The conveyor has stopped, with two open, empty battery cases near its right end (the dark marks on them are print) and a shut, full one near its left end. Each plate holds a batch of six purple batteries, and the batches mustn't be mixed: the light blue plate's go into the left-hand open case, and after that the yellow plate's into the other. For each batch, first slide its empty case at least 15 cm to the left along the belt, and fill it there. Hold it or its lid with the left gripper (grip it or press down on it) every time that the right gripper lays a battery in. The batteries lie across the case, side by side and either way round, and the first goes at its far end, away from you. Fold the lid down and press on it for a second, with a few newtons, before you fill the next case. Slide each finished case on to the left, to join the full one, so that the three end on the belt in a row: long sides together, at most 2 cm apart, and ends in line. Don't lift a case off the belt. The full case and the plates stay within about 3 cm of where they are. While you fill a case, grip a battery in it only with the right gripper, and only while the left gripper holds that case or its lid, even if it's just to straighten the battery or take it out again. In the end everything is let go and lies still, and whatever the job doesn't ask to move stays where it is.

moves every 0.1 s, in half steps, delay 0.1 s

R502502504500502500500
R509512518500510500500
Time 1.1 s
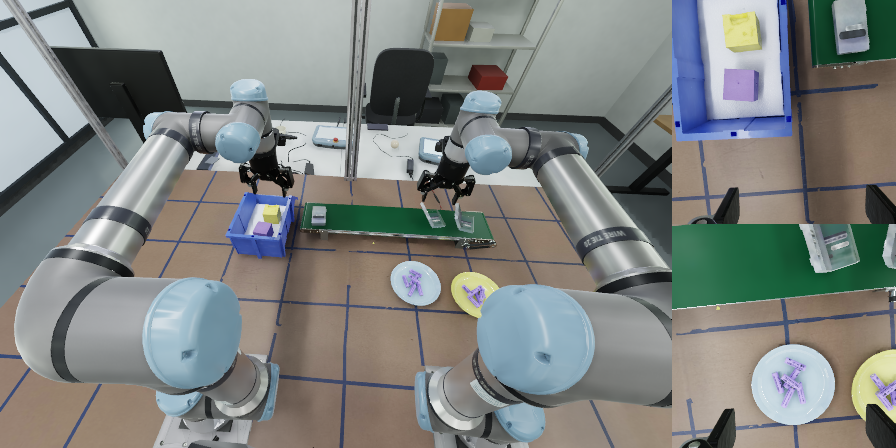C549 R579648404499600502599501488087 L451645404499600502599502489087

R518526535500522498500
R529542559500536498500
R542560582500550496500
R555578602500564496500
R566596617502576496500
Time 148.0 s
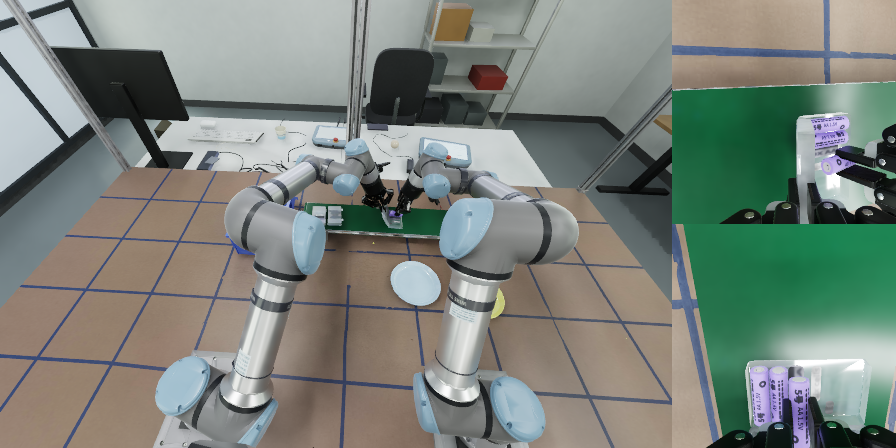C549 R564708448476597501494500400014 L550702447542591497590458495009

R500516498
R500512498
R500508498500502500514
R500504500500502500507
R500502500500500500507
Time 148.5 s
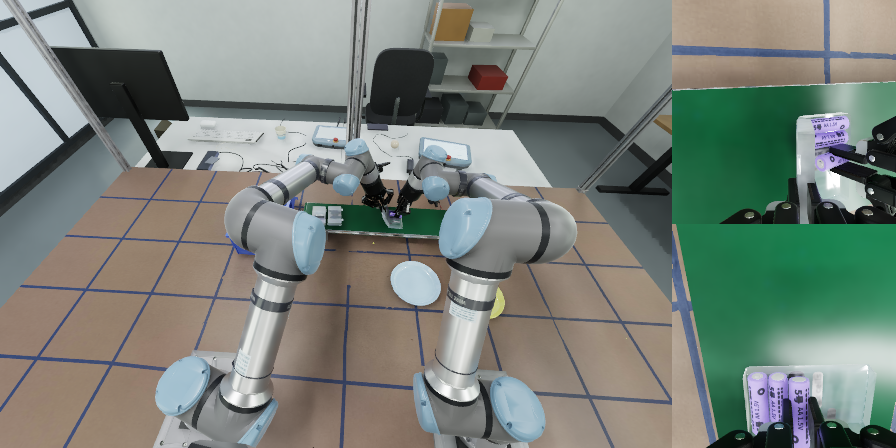C549 R564710448476597501494500400014 L550702447542591497590458495009

R500500500500500500507
R500488500
R500478500
R500468500
R500458502
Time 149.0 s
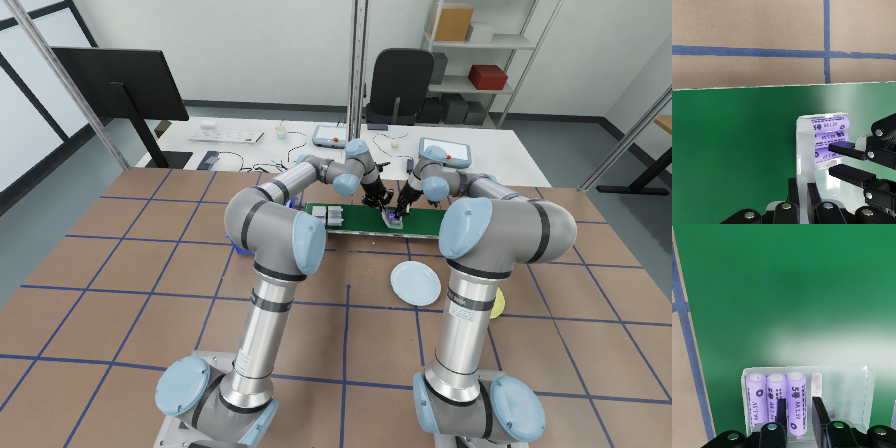C549 R564710448476597501494499400020 L550702447542591497590458495009

R500462502
R502470502
R500480502
R500486502
R500490502
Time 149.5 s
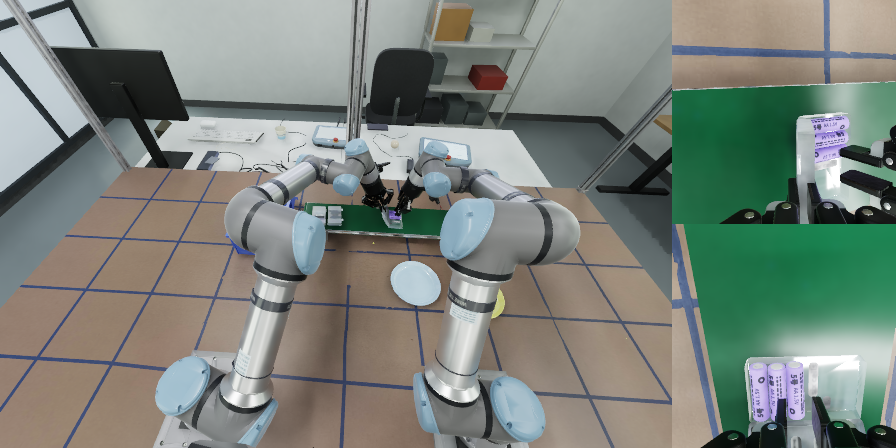C549 R564706448476597501494499400020 L550702447542591497590458495009

R500492502
R500492500
R500494500
hold
hold
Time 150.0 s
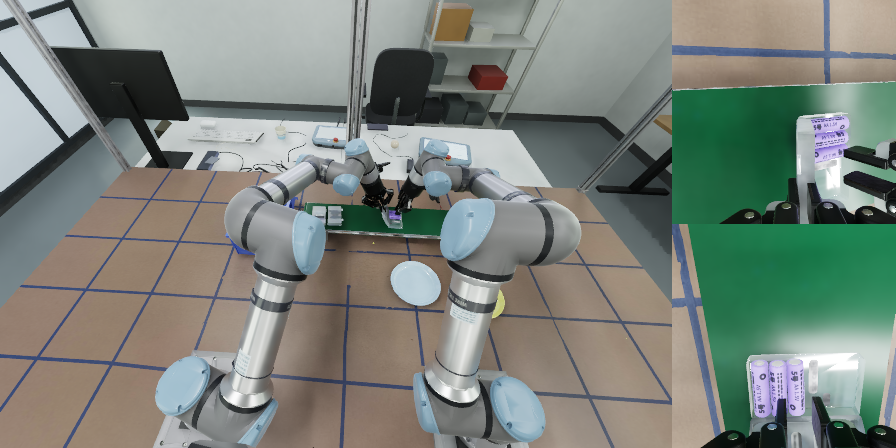C549 R564705448476597501494500400020 L550702447542591497590458495009

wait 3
R504502500
R510504498502496500500
R520504493502492500500
R533504488504486498500
R547506482506482498500
R563506475508476496500
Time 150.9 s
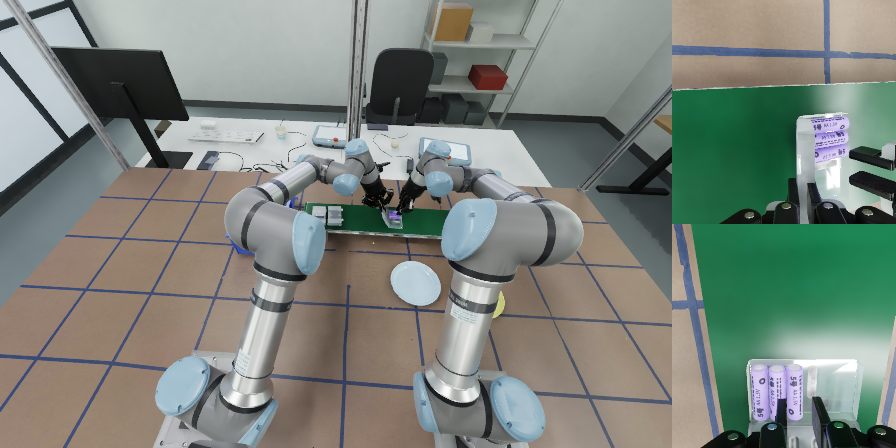C549 R566705448476597501496500400020 L550702447542591497590458495009

R577508468510470494500
R590508462510464492500
R600510455510458492500
R608510447512454489500
R615512441512450489500
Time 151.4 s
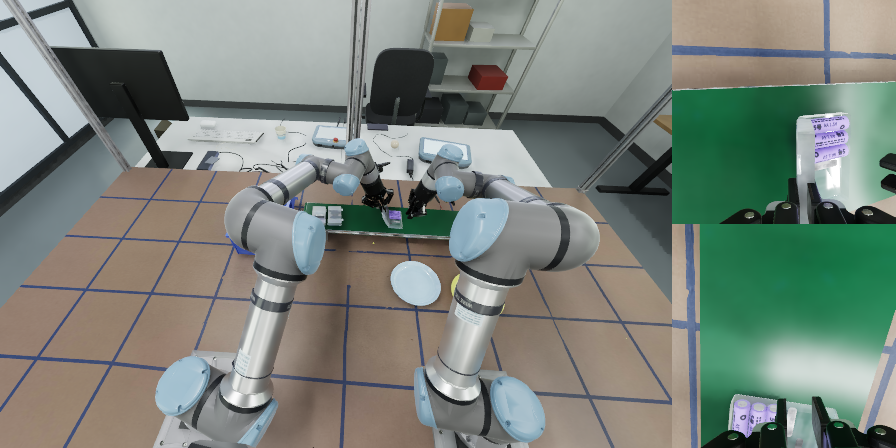C549 R577706443478598502513505401020 L550702447542591497590458495009

R619514432512446489500
R623514424512442489500
R624516416511440487500
R626518410511438487500
R624518404509436488500
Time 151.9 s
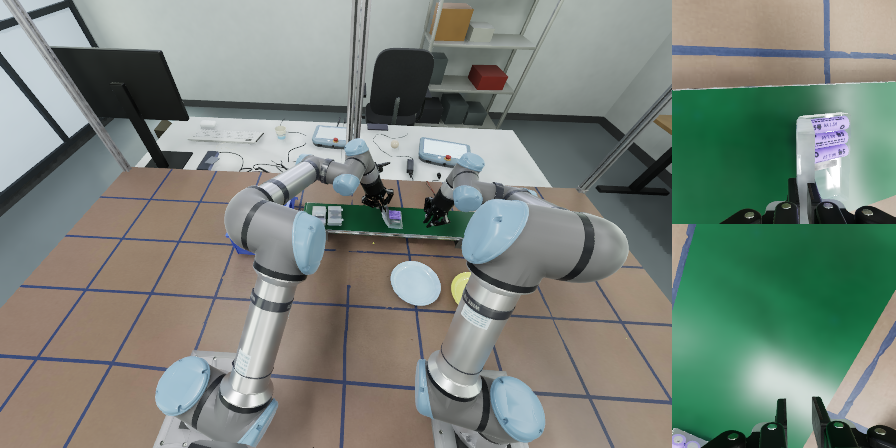C549 R595707433483598503541510409020 L550702447542591497590458495009

R621520398509434486500
R617520392507434486500
R613522389505432486500
R607522385505432486500
R601524383503434488500
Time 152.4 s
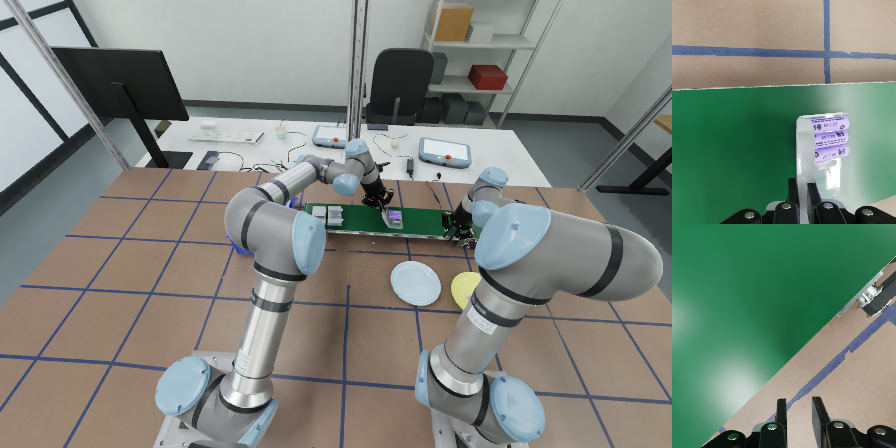C549 R613710418488599503570510429020 L550702447542591497590458495009

R593524382503434488500
R587524382501436488500
R579524384502438490500
R571524387500440490500
R563522391500442490500
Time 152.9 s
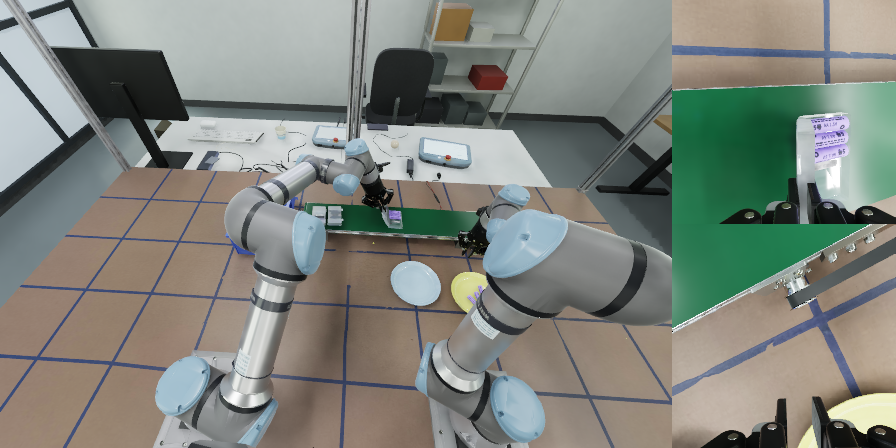C549 R625713402493600502588507454020 L550702447542591497590458495009

R553522397498446492500
R548522404498450492500
R540520412498454492500
R534518420498460494500
R527516429498464494500
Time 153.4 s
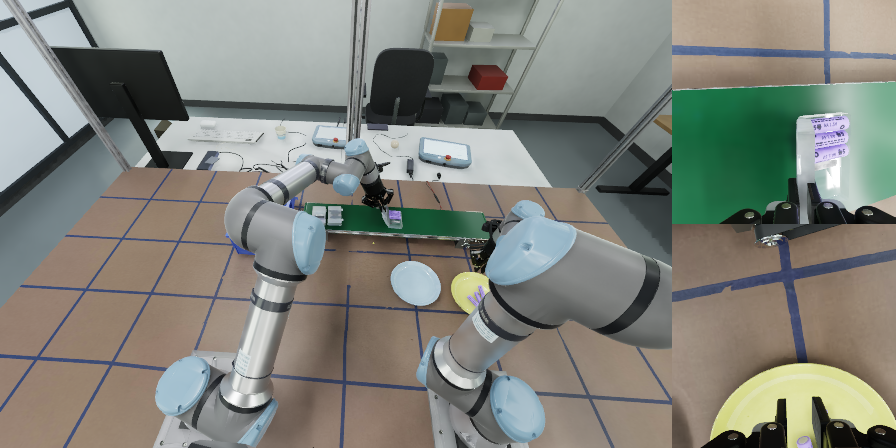C549 R634716386497600500598503483020 L550702447542591497590458495009

R521514439496470496500
R518512451498476496500
R512510465498484498500
R509506478498490498500
R505504486
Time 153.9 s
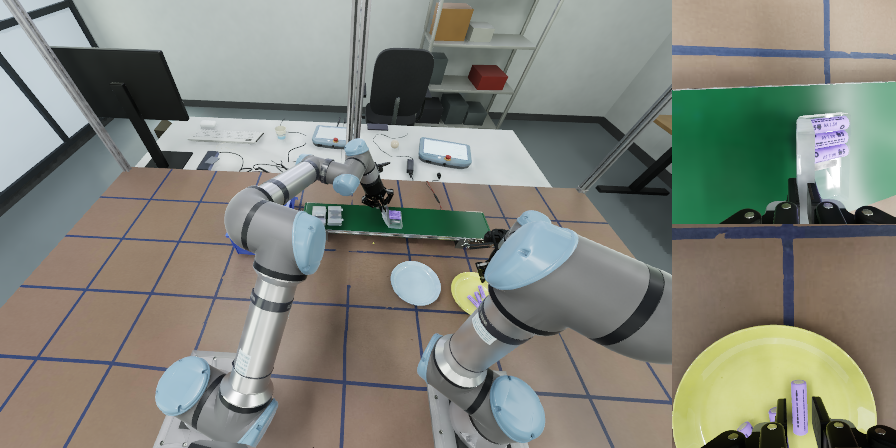C549 R637718378499600499600501498020 L550702447542591497590458495009

R504502492
R502502494
R502502496
hold
hold
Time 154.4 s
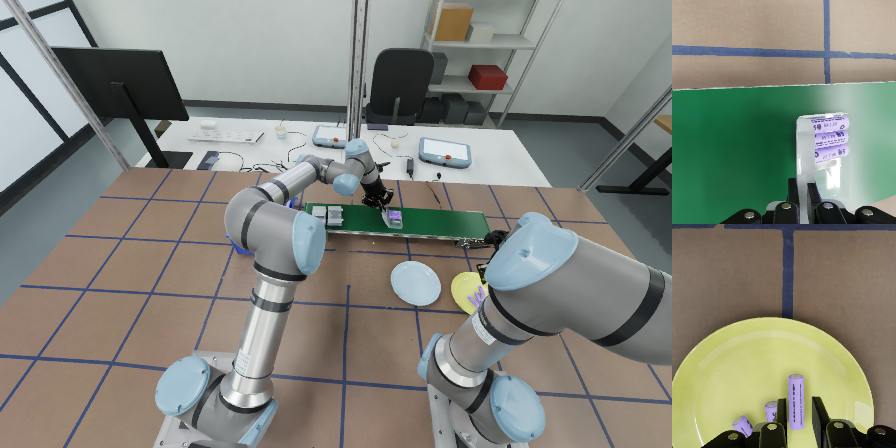C549 R638718377500600498600500499020 L550702447542591497590458495009

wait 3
R500512502502500500500
R500522502504500500500
R500534502508500500500
R498540502508500502500
R498544504508500502500
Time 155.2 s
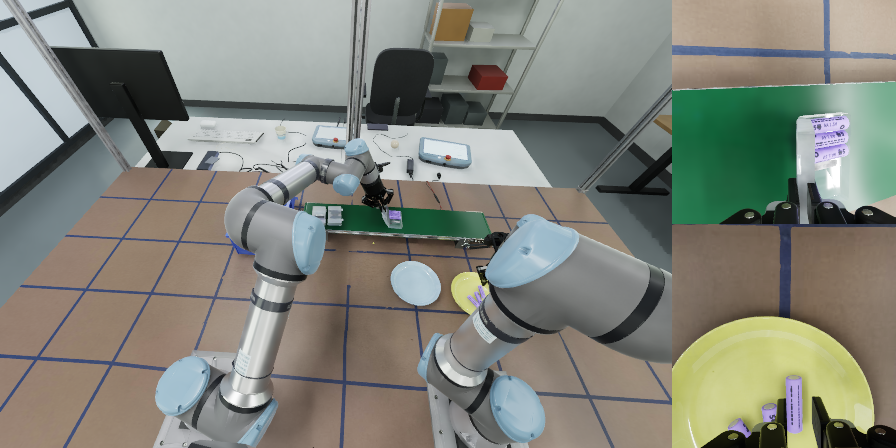C549 R638721376501600499600499499020 L550702447542591497590458495009

R498546504506500502500
R498542504
R498540502
R498534502
R498528502
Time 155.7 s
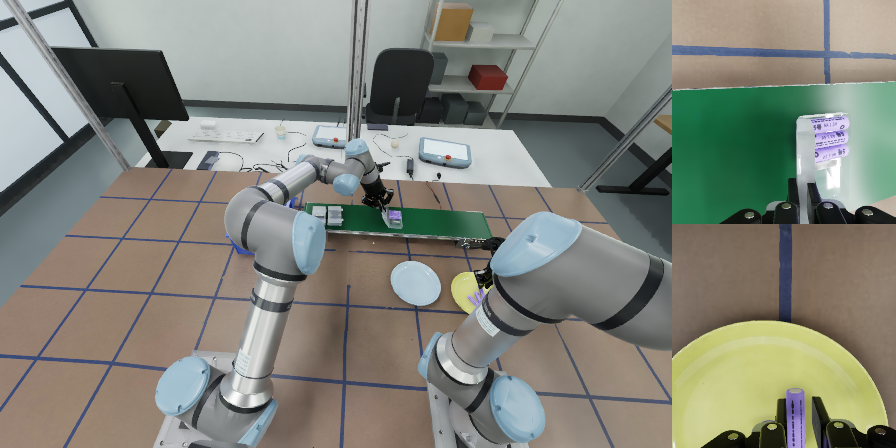C549 R638727377500600502600500499020 L550702447542591497590458495009

R496522502
R496518502
R496512502500500500479
R496508502500500500479
R498504502500500500479
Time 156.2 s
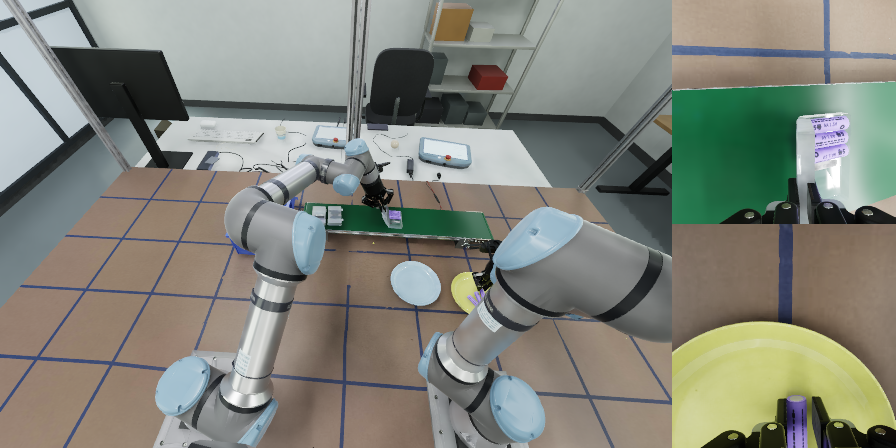C549 R638730377500600502600500499020 L550702447542591497590458495009

hold
R498500500500500500486
R498498500500500500486
R498488500500500500487
R500476500
R500464498
R502456500
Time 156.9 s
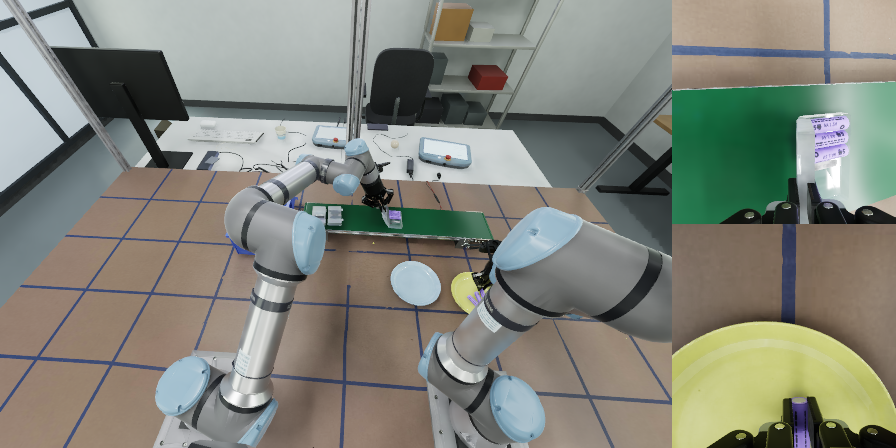C549 R638730377500600502600500499013 L550702447542591497590458495009

R502452502
R502450502
R502462502
R502472502
R502484500
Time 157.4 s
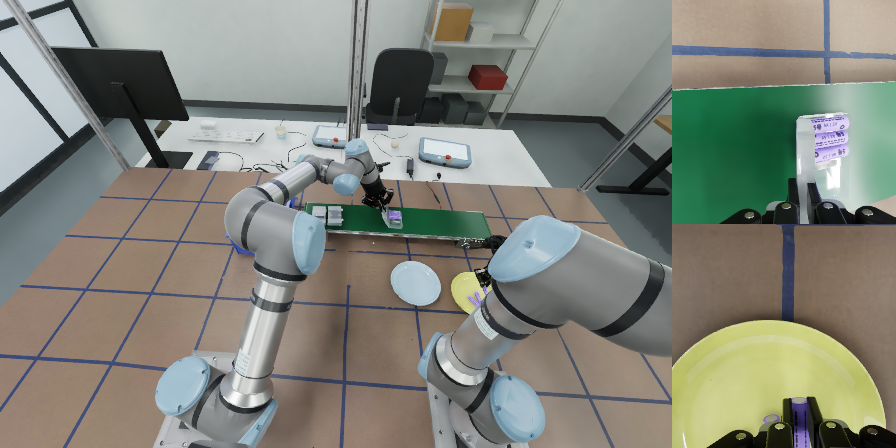C549 R638724377500600502600500499013 L550702447542591497590458495009

R502490500
R502494500
R502496502
R502496502
hold
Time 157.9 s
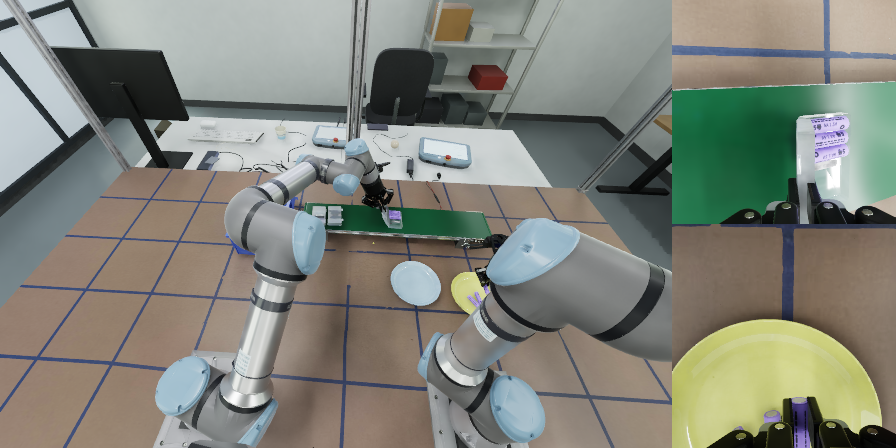C549 R638722376500600502600500499013 L550702447542591497590458495009

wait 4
R498500502
R496500506500502502490
R495498514500508502490
R491496524500514504490
R486494537502520504490
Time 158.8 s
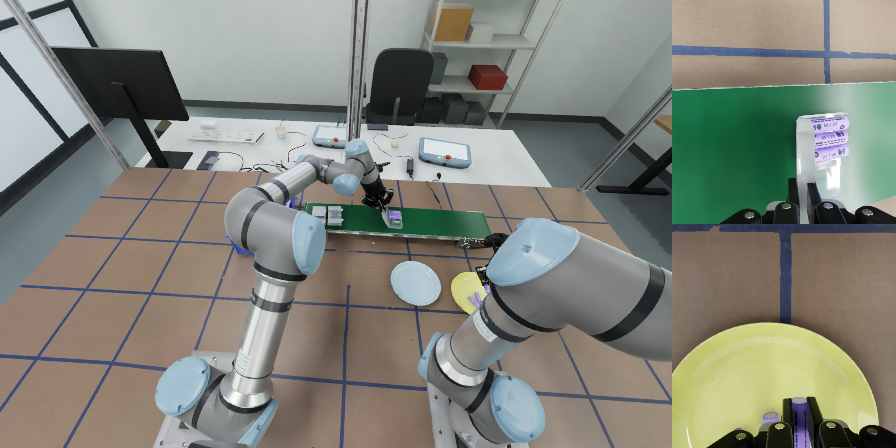C549 R638721377500600502600500498013 L550702447542591497590458495009

R480490547502526506490
R475488557502532506490
R469486568500536508490
R464484576500542508490
R456482584500546510490
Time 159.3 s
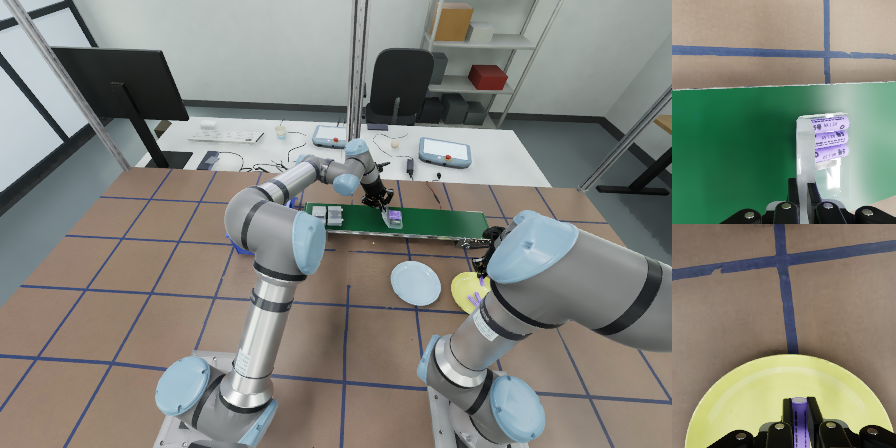C549 R635720385498600504599502484013 L550702447542591497590458495009

R450480590500552510490
R442480597499554512490
R435478601499558512490
R427478606497560514490
R419478606497562514490
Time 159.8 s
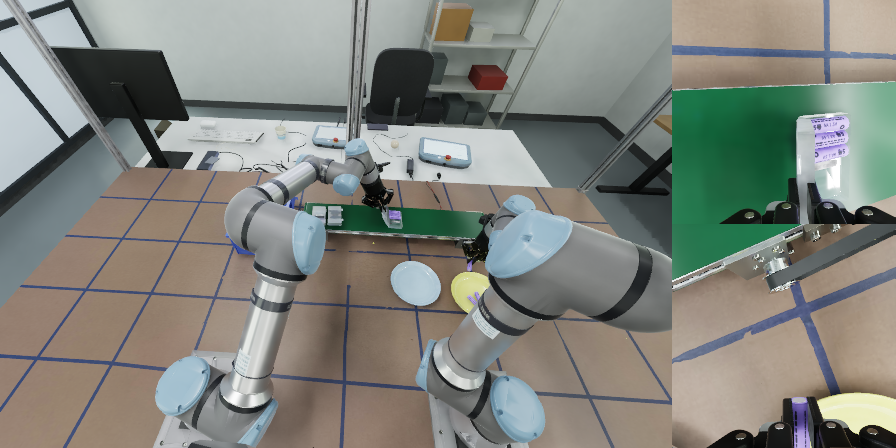C549 R628717398494600504591507459013 L550702447542591497590458495009

R413478608495564514490
R405478607493566514490
R399478607493568514490
R393478603491568514490
R389478601491568514490
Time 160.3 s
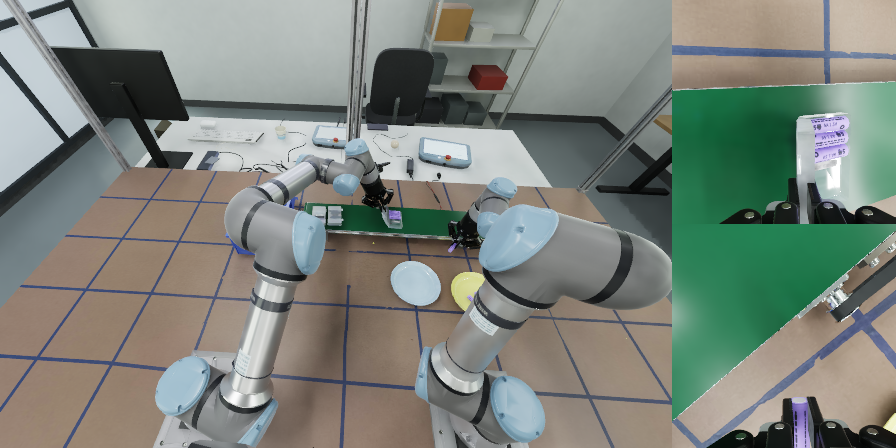C549 R615713414489599505571512431013 L550702447542591497590458495009

R384478596489566515490
R382480592489564515490
R380480586487564513490
R380482580487562513490
R379484572487560513490
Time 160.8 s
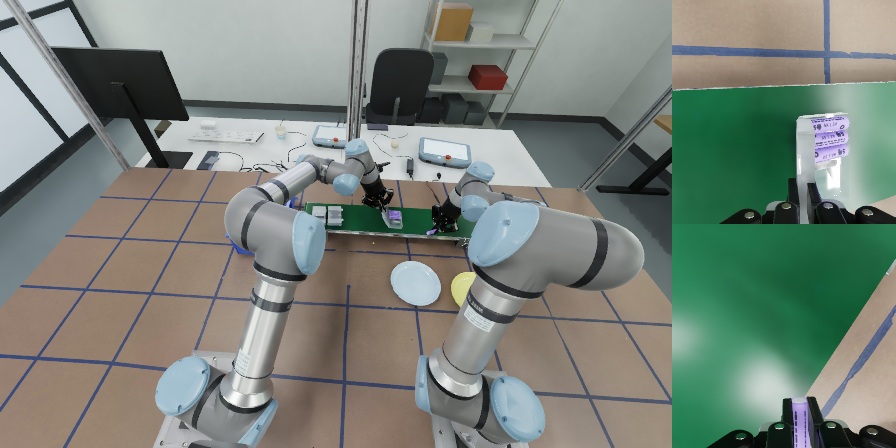C549 R599709429483598504543511410013 L550702447542591497590458495009

R383486566486556511490
R387486557486552511490
R392488551486548511490
R400490545486544509490
R408490538486540509490
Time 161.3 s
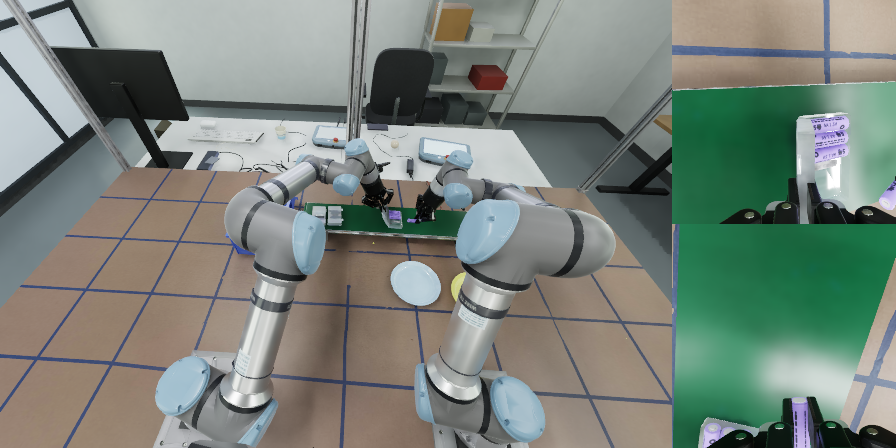C549 R582707439479598503515507401013 L550702447542591497590458495009

R419492532488534507490
R431494525490528504490
R445496521492522504490
R459498514494516502490
R472500509496510502490
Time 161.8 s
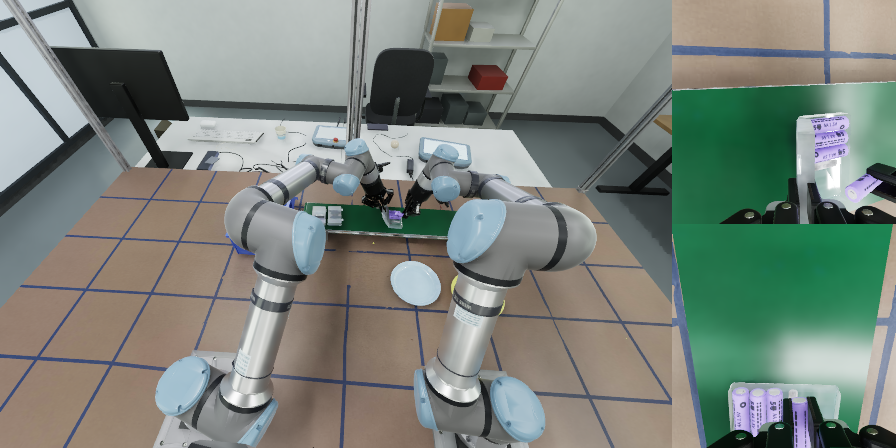C549 R571705443476597502498501400013 L550702447542591497590458495009

R484502505498506502490
R490502502
R494502500
R496502500
hold
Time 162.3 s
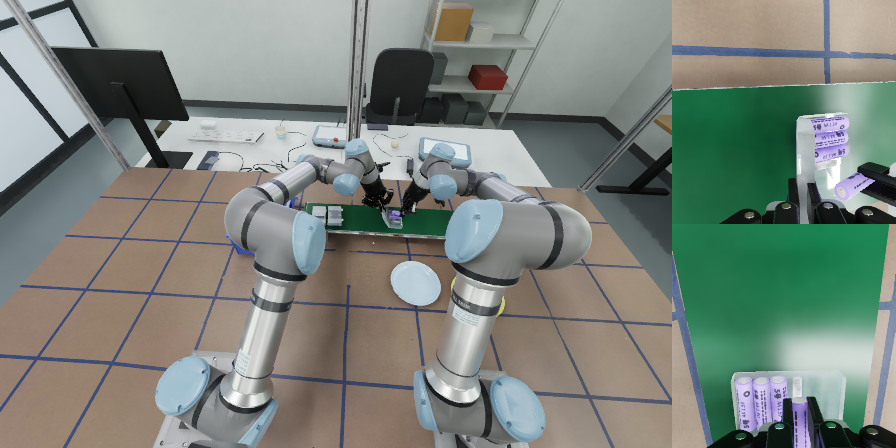C549 R568705444476597501494500400013 L550702447542591497590458495009

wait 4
R500510498
R500516498
R500522498
R500524498
R500524498
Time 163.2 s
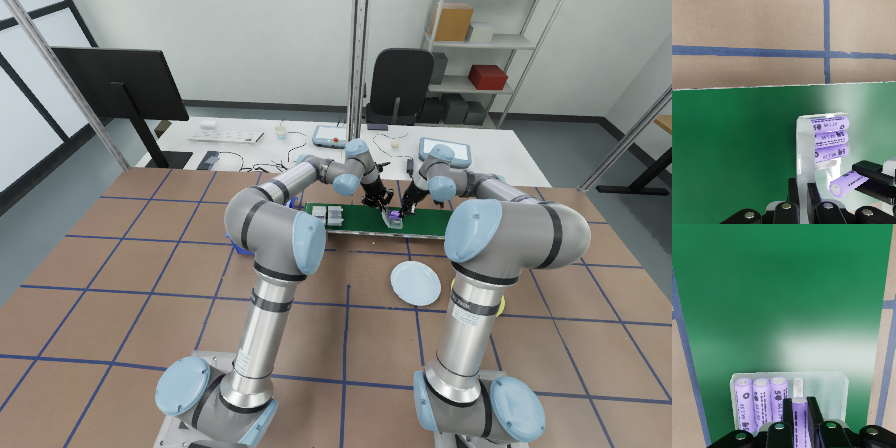C549 R568706444475597502494500400013 L550702447542591497590458495009

R500522498
R500520498
R500516500
R500512500
R500508500500500500514
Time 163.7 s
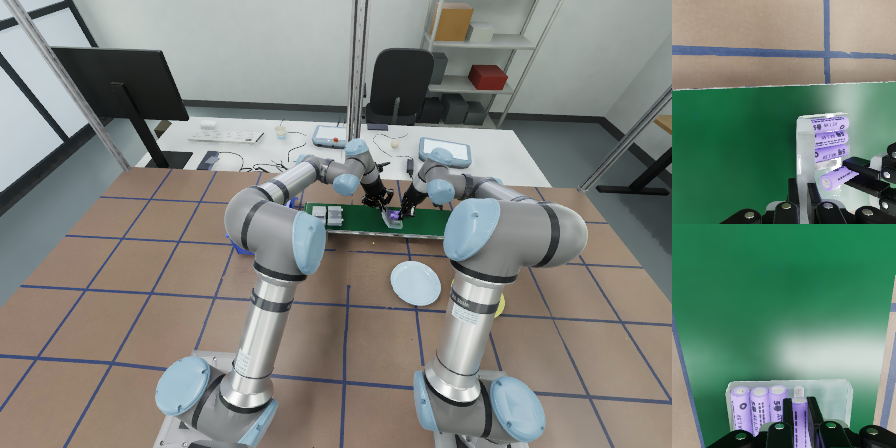C549 R568710444475597502494500400013 L550702447542591497590458495009

R500504498498500500508
R500502498498500500508
R500500498500500500508
R500488498
R500476500
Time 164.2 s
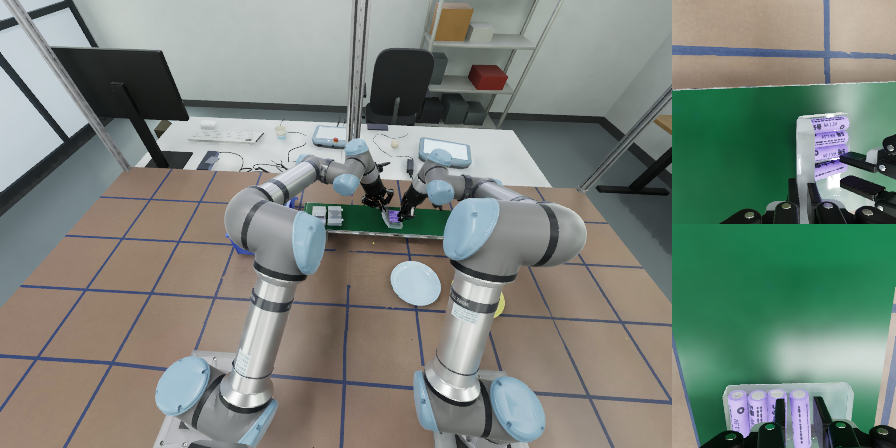C549 R568711444475597501494500400022 L550702447542591497590458495009

R500466500
R500456502
R500462502
R500472502
R500482502
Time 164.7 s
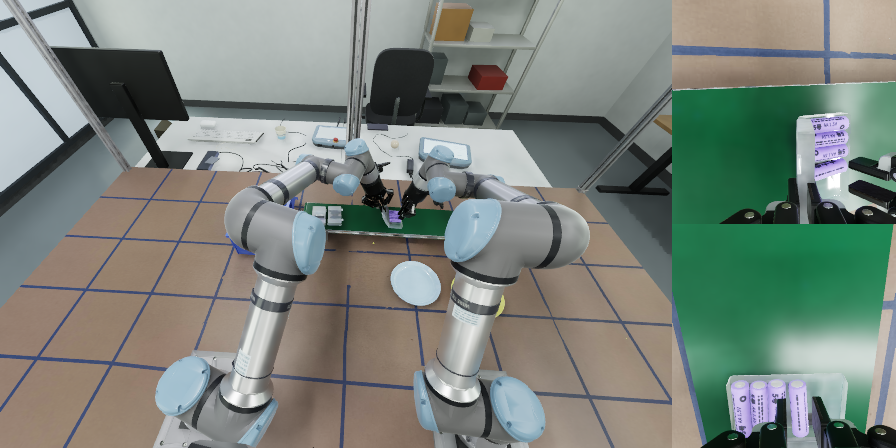C549 R568707444475597501494500400021 L550702447542591497590458495009

R500488502
R500492502
R500494502
R500496500
hold
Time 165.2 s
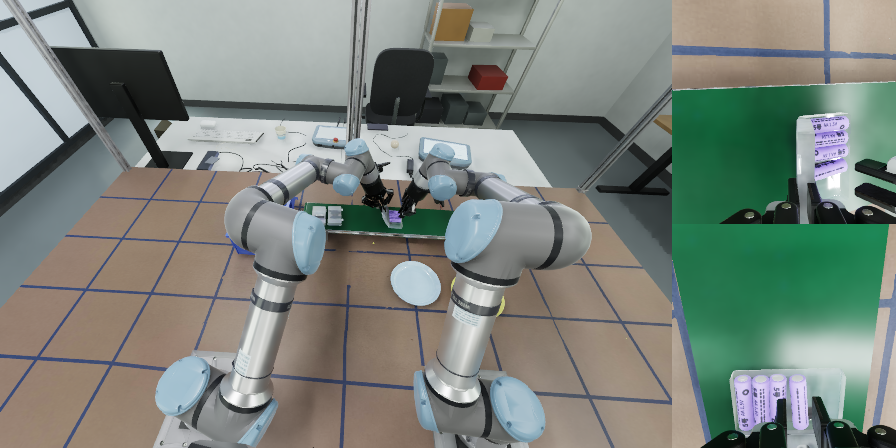C549 R568705444475597501494500400021 L550702447542591497590458495009

hold
hold
hold
hold
R496508494498500500479
R491512488498500500479
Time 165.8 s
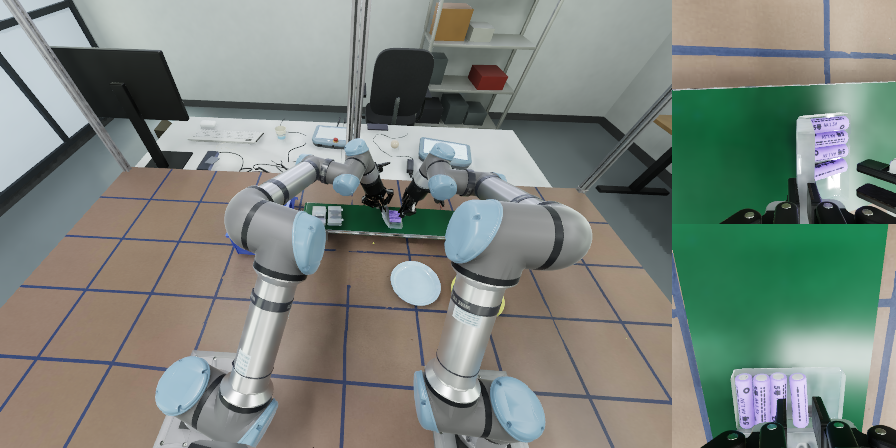C549 R568705444475597502494500400021 L550702447542591497590458495009

R485514483498500500479
R483518481
R481518479500500500492
R481518477
R479518477
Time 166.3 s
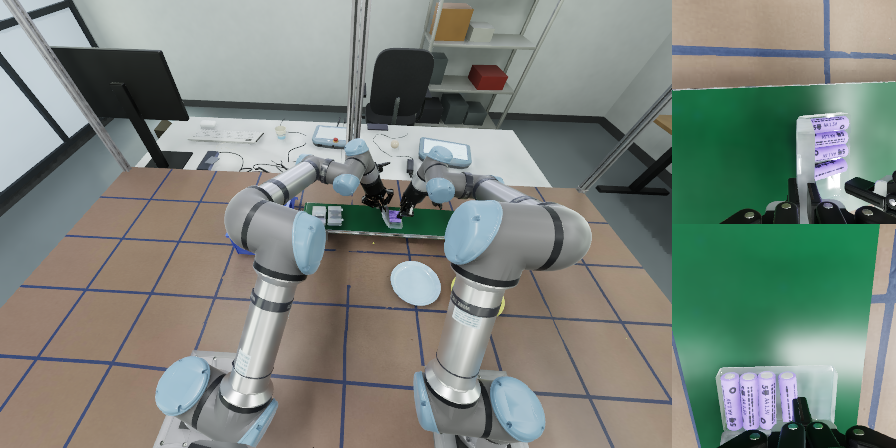C549 R566707442475597501494500400000 L550702447542591497590458495009

R479518477
R483524481
R489528486
R494532494
R496534498
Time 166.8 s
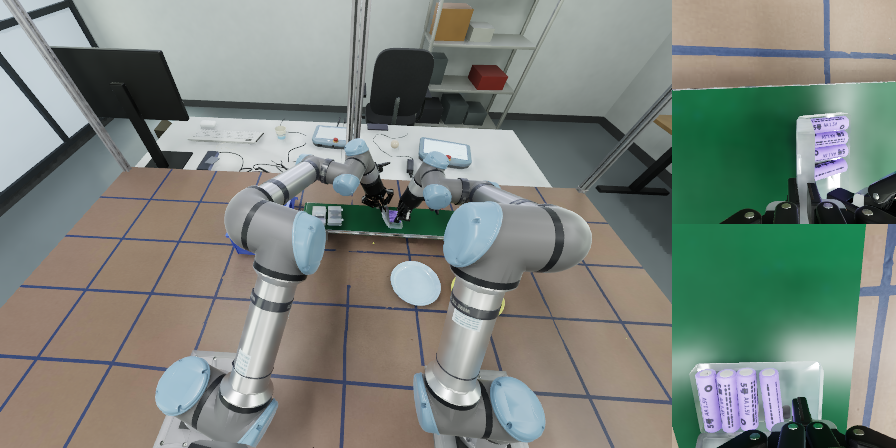C549 R563710439475597501494500400000 L550702447542591497590458495009

R498528504
R500522508
R500514510
R500508510
R501504512
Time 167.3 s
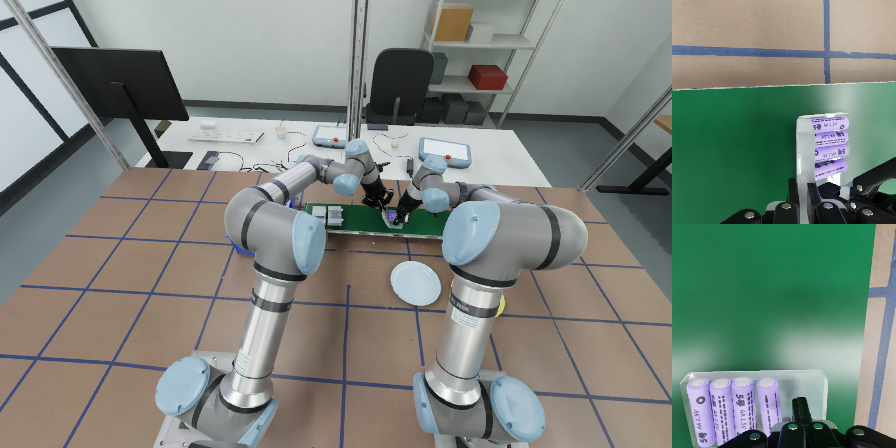C549 R563714439475597501494500400000 L550702447542591497590458495009

R500502510
R500502506
hold
R500492498
R500484494
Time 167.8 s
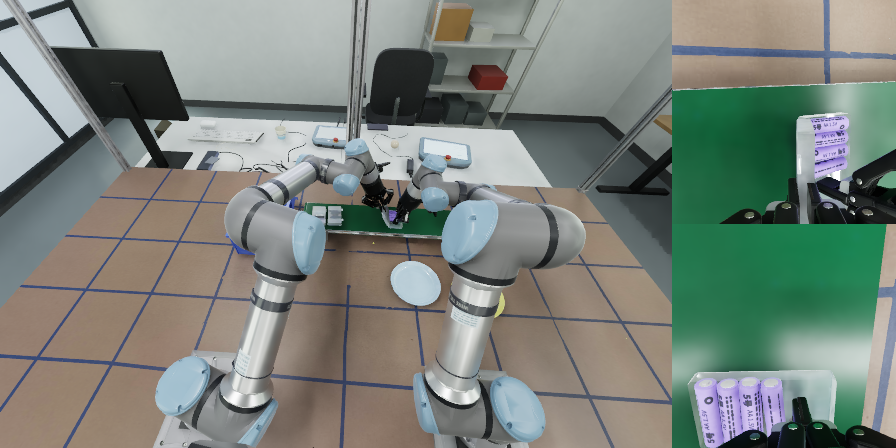C549 R563714440475597501494500400000 L550702447542591497590458495009

R500474496500500500521
R500464500500500500521
R500462508500500500521
R501460516500500500521
R501462522500500500508
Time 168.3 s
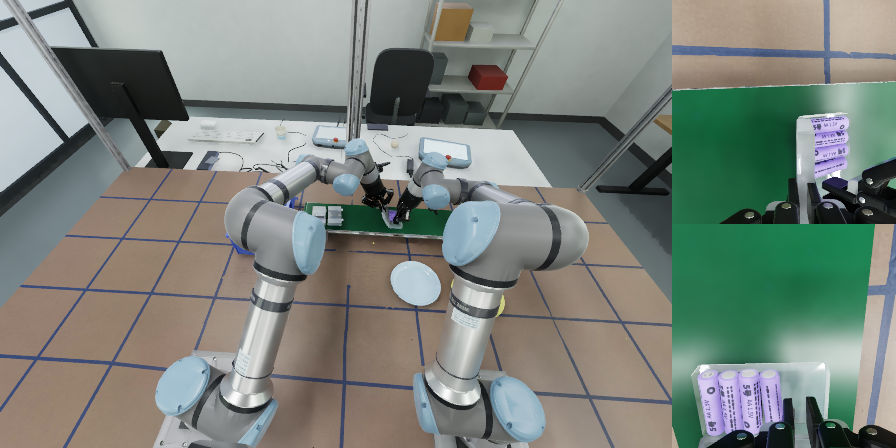C549 R563711440475597501494500400012 L550702447542591497590458495009

R501462526
R501472522
R501482516
R500492510
R500496504
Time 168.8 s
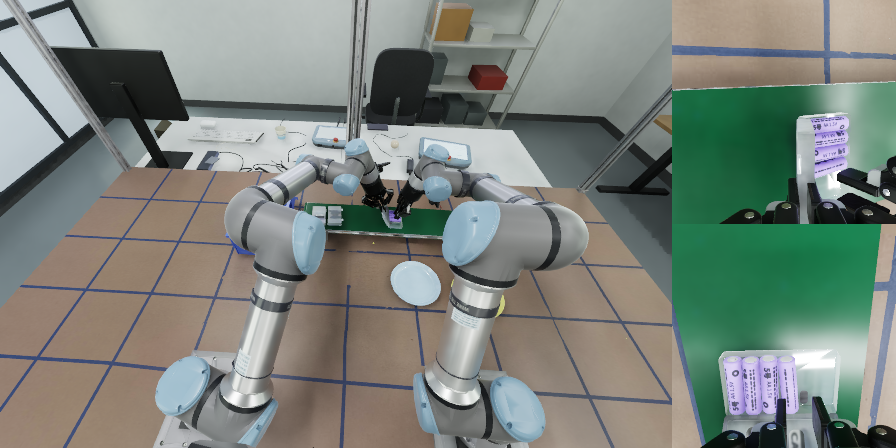C549 R563706443475597501494500400021 L550702447542591497590458495009

hold
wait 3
R502502500
R508502498502498498500
R518502493502494498500
R531502489504488498500
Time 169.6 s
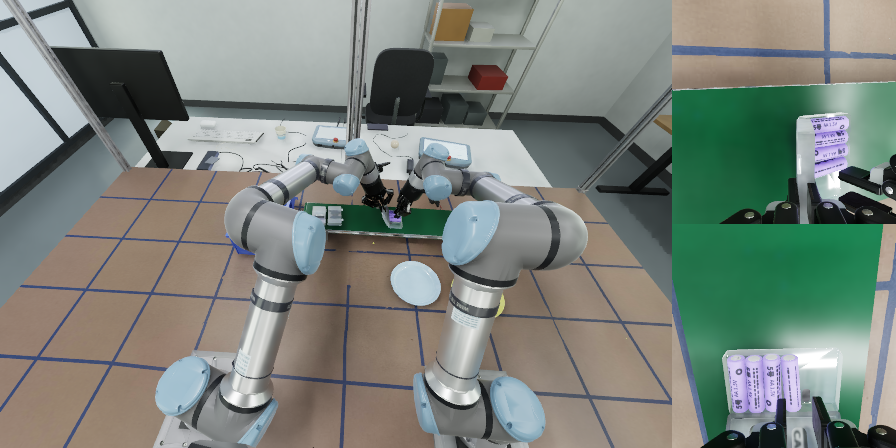C549 R563705443475597501495500400021 L550702447542591497590458495009

R545502482506482496500
R557500477508476496500
R569502471510470494500
R579502466512464493500
R588502460512460491500
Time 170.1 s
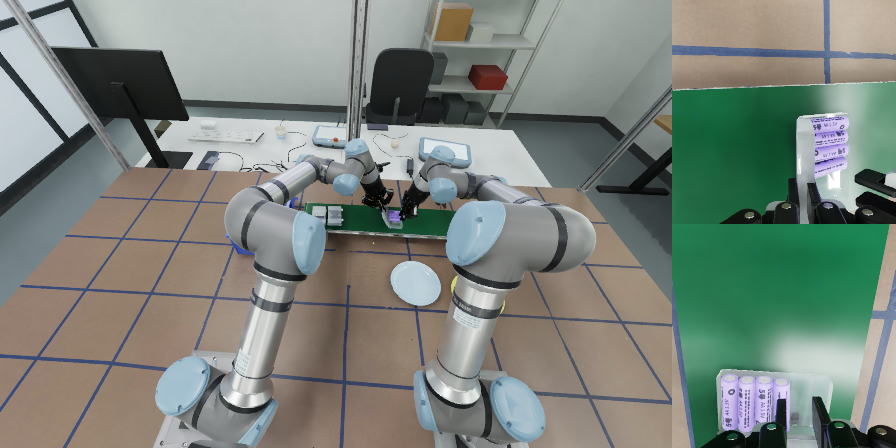C549 R569706441477597501504503400021 L550702447542591497590458495009

R596504453514456491500
R604504445514452491500
R607506439514448489500
R611508431514446489500
R615508425512442489500
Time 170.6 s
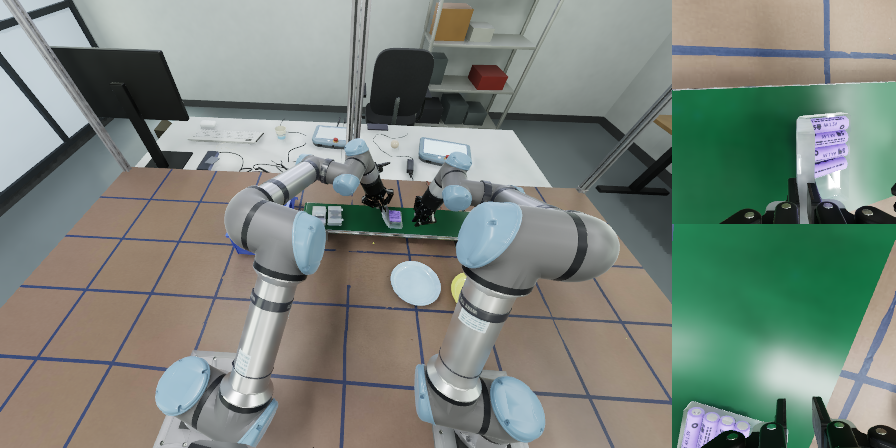C549 R583707434480598503528508404021 L550702447542591497590458495009

R614510419511440487500
R614512413511438487500
R612512407511436487500
R610514403511434487500
R607516399509432488500
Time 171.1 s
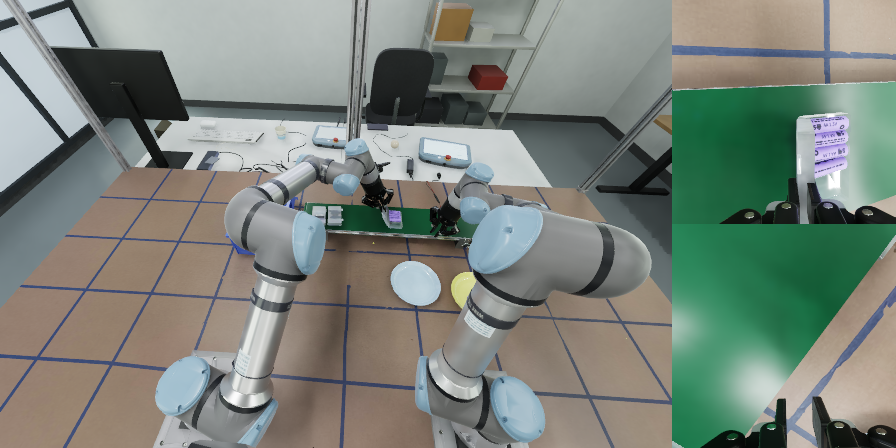C549 R598708423484599503553511416021 L550702447542591497590458495009

R601516395507432486500
R597518391507432486500
R591518390505434486500
R585520390505434488500
R577520390503436488500
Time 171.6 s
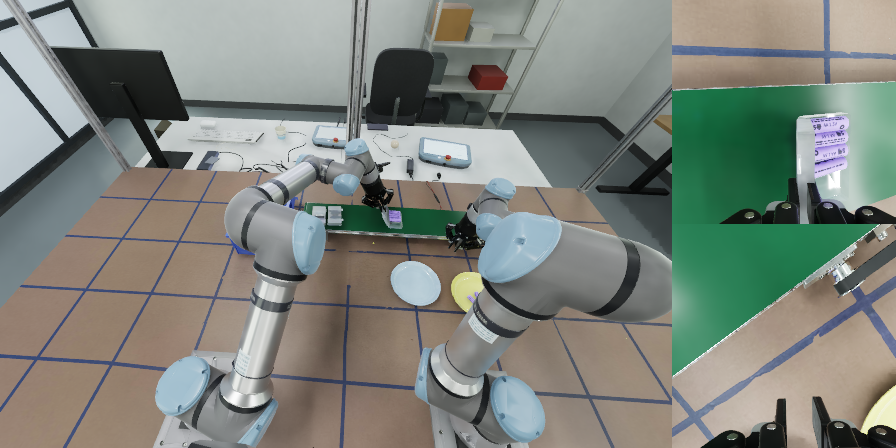C549 R613711408489599503580510440021 L550702447542591497590458495009

R571520393503438488500
R563520395501440488500
R557520397502442490500
R551520401500444490500
R544520406500448492500
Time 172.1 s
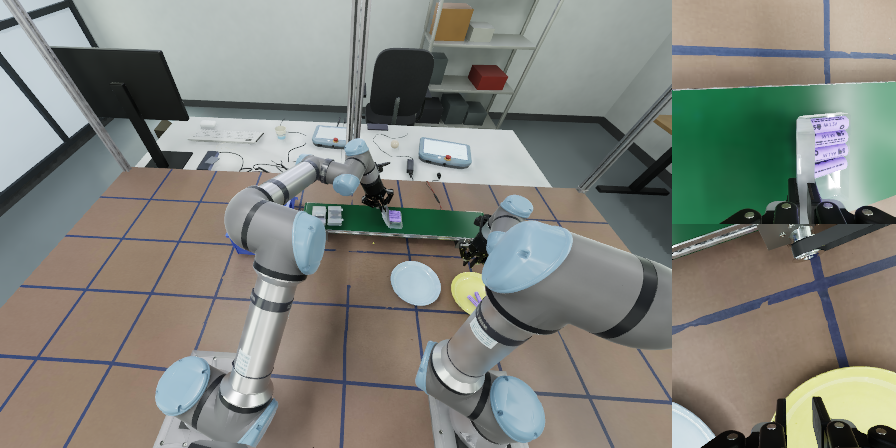C549 R624714392494600502595506469021 L550702447542591497590458495009

R538518414500452492500
R532516420500456492500
R527516429498460494500
R523514437498466494500
R520512447498472494500
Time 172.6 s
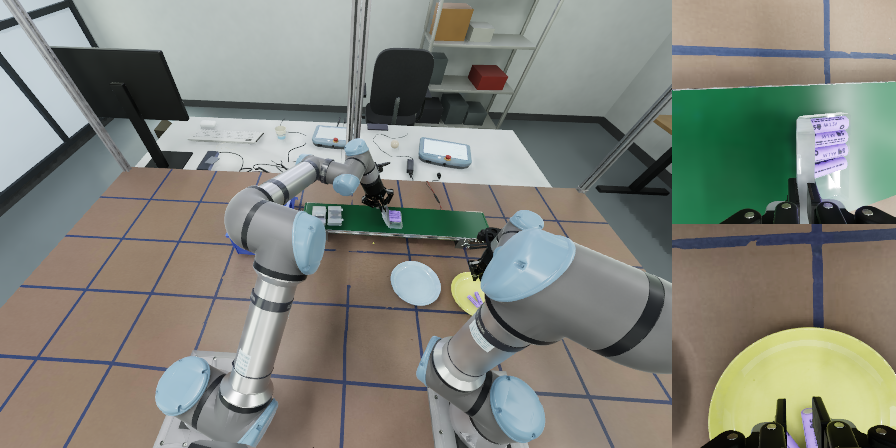C549 R630717379498600501600502495021 L550702447542591497590458495009

R514508459498478496500
R511506469500484496500
R507504480500490498500
R505502488500494498500
R504500494
